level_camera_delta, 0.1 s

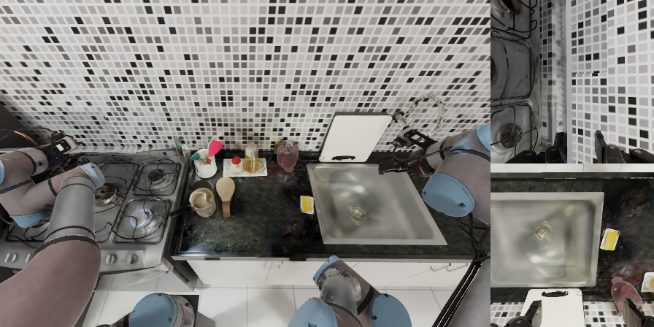R 472 555 418, 0 89 45, -100 -1 1, 87. L -612 588 548, 1 58 82, 1 -82 58, 37. Camera 1006, 0 78 63, 100 0 0

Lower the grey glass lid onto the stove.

R500500500500500500501 L500513482501500500499
